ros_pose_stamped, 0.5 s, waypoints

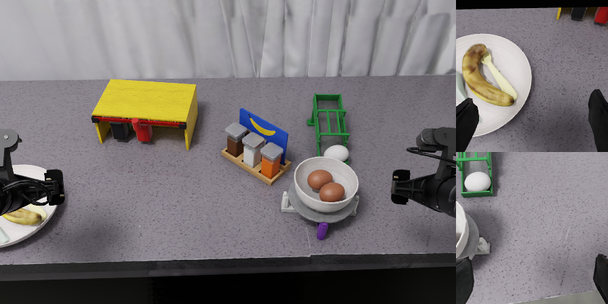R 233 -340 185, 73 -10 -68, -13 -99 1, 96. L 231 338 185, 74 11 -66, 14 -99 0, 99. Camera -251 0 726, 72 0 -69, 0 -100 0
right_pose: {position: {x: 0.2328, y: -0.3399, z: 0.1852}, orientation: {x: 0.914, y: -0.060, z: 0.399, w: 0.030}}
right_gripper: {position: 0.0965}
left_pose: {position: {x: 0.2315, y: 0.3384, z: 0.1852}, orientation: {x: -0.909, y: -0.063, z: -0.410, w: 0.030}}
left_gripper: {position: 0.0992}

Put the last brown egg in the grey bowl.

right_pose: {position: {x: 0.2332, y: -0.3498, z: 0.1825}, orientation: {x: 0.910, y: -0.083, z: 0.404, w: 0.036}}
right_gripper: {position: 0.0967}
left_pose: {position: {x: 0.2313, y: 0.3386, z: 0.1850}, orientation: {x: -0.909, y: -0.063, z: -0.410, w: 0.030}}
left_gripper: {position: 0.0994}
